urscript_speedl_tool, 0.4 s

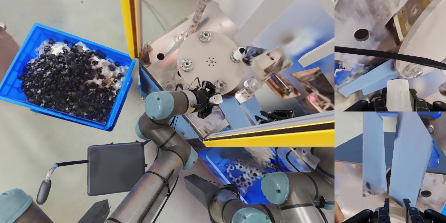R 455 613 119, -21 83 52, -75 21 -63, 25. L 275 621 186, 80 55 25, 3 -46 89, 38. Camera 1422, 13 97 20, 99 -13 0

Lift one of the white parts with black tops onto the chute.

speedl(in_tool([0.000, 0.000, 0.000, 0.00, 0.00, 0.00]), a=5) # right
rq_move(183) # right
speedl(in_tool([-0.005, -0.025, -0.003, -0.06, -0.09, -0.40]), a=5) # left
rq_move(254) # left
